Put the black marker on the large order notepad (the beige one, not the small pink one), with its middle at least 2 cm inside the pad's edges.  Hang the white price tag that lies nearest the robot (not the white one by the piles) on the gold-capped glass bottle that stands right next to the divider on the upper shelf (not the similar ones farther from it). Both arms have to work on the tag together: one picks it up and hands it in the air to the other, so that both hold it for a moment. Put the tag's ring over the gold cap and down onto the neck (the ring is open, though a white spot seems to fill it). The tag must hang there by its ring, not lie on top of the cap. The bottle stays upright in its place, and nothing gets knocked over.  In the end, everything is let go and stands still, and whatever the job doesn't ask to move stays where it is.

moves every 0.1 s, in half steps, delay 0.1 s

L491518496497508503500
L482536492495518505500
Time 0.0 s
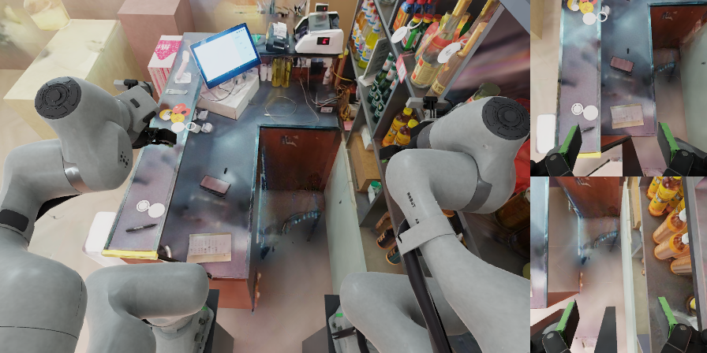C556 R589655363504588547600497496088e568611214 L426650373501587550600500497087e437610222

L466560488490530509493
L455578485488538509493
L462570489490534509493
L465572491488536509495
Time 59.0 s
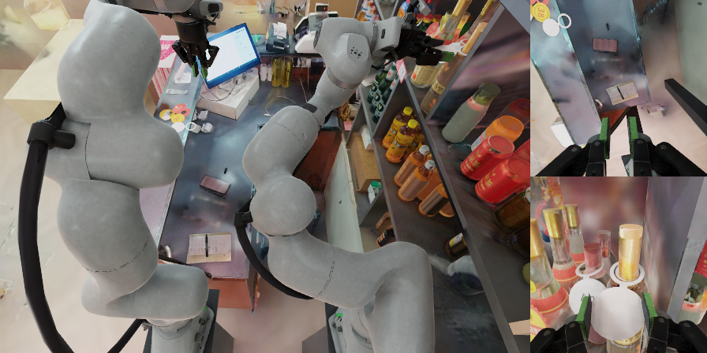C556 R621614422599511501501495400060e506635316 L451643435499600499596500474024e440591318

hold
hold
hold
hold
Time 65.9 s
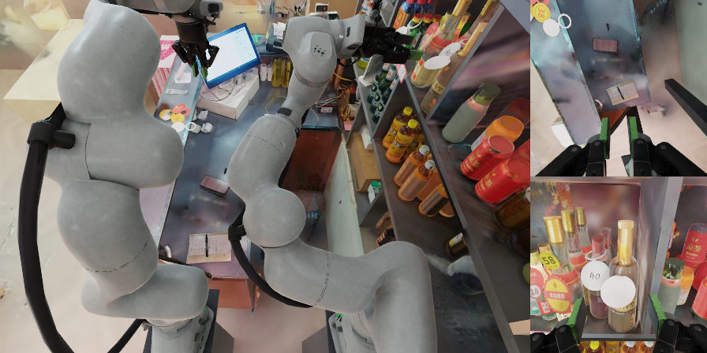C556 R601612422600509499500495400073e502639311 L451643435499600499596501474024e440591318

hold
hold
hold
hold
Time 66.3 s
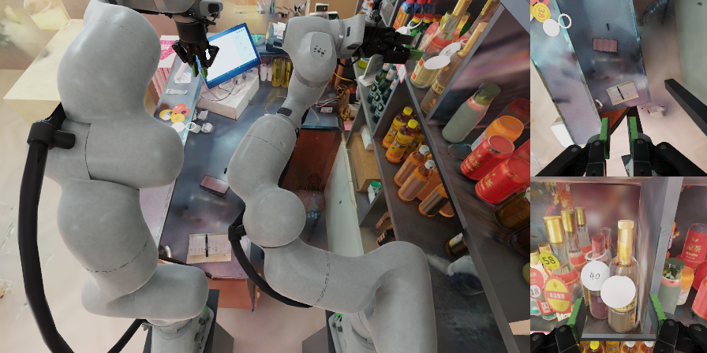C556 R601612422600509499500495400073e502639311 L451643435499600499596501474024e440591318

hold
hold
hold
hold
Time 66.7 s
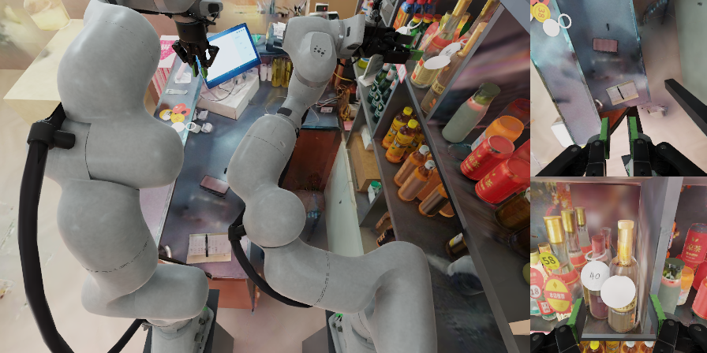C556 R601612422600509499500495400073e502639311 L451643435499600499596501474024e440591318

hold
hold
hold
hold
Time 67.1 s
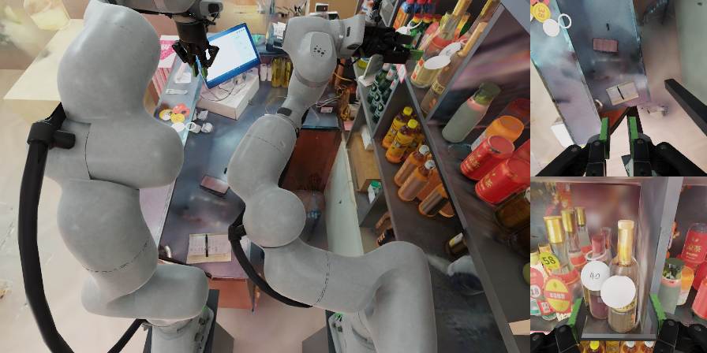C556 R601612422600509499500495400073e502639311 L451643435499600499596501474024e440591318

done
